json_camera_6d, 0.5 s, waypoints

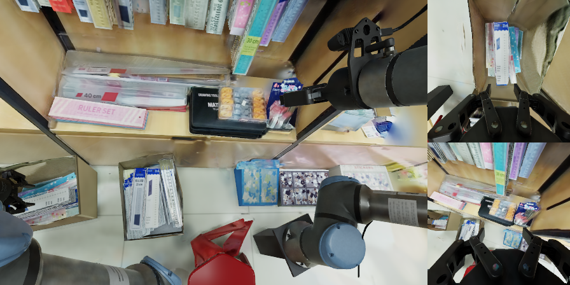R 192 -106 505, -34 -9 94, 92 -25 31, 88. L -621 179 743, 1 33 94, -27 -91 32, 57. Camera 1159, 18 -38 -91
{"right": {"position": [0.192, -0.106, 0.505], "rotation": [-0.202, -0.965, -0.167, 0.919, -0.246, 0.309], "gripper": 0.088}, "left": {"position": [-0.621, 0.179, 0.743], "rotation": [-0.963, 0.255, -0.083, -0.268, -0.908, 0.322], "gripper": 0.057}}

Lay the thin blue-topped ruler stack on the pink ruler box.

{"right": {"position": [0.192, -0.106, 0.505], "rotation": [-0.202, -0.965, -0.167, 0.919, -0.246, 0.309], "gripper": 0.088}, "left": {"position": [-0.484, 0.156, 0.808], "rotation": [-0.901, -0.425, 0.087, 0.421, -0.807, 0.415], "gripper": 0.057}}
